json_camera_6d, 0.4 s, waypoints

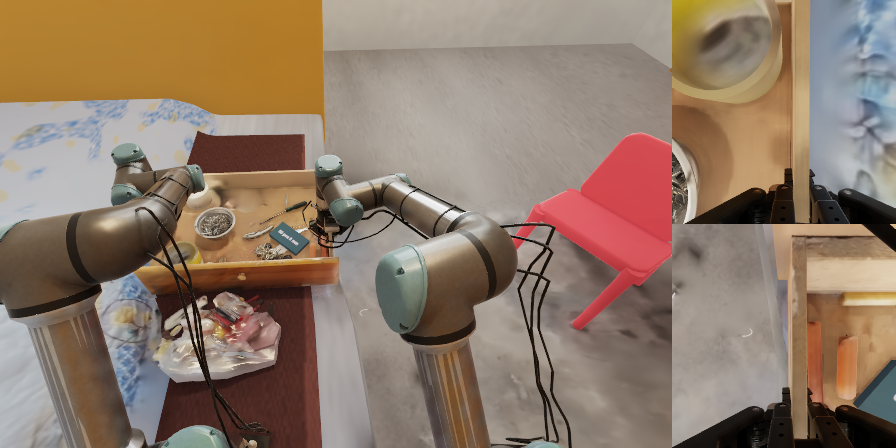R -20 49 1123, 0 65 76, -100 5 -5, 11. L -559 13 1143, 0 65 76, -100 5 -5, 12. Camera 1327, 1 -65 -76
{"right": {"position": [-0.020, 0.049, 1.123], "rotation": [0.074, 0.759, -0.646, -0.997, 0.053, -0.052], "gripper": 0.011}, "left": {"position": [-0.559, 0.013, 1.143], "rotation": [0.071, 0.755, -0.652, -0.997, 0.053, -0.048], "gripper": 0.012}}

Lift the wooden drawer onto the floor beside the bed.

{"right": {"position": [-0.020, 0.026, 1.099], "rotation": [0.074, 0.762, -0.643, -0.997, 0.053, -0.052], "gripper": 0.000}, "left": {"position": [-0.560, -0.008, 1.120], "rotation": [0.071, 0.758, -0.648, -0.997, 0.052, -0.049], "gripper": 0.000}}
